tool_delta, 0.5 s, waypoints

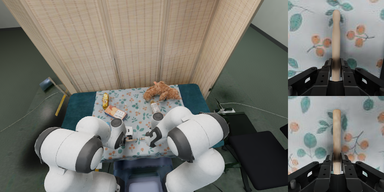R 76 1060 414, 1 100 0, 13 0 -99, 15. L -183 1055 377, 1 100 1, 12 1 -99, 15. Camera 1094, -2 78 62, 100 2 0

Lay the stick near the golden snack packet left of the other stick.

R498499507501500500485 L504496513500499499485
